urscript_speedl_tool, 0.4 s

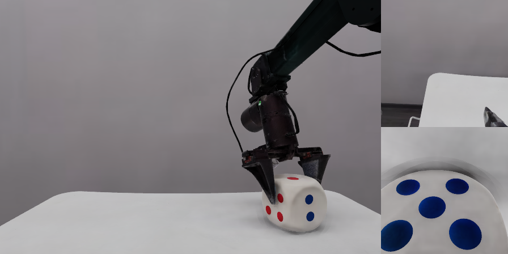R 186 142 433, 9 94 -33, 96 1 29, 87. L -300 -20 290, 2 13 99, 100 -1 -2, 88. Camera 195, 0 4 100, 100 1 0

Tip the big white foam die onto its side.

speedl(in_tool([-0.033, 0.001, -0.148, 0.00, 0.62, 0.01]), a=5) # right
rq_move(1) # right
speedl(in_tool([0.000, 0.000, 0.000, 0.00, 0.00, 0.00]), a=5) # left
rq_move(0) # left
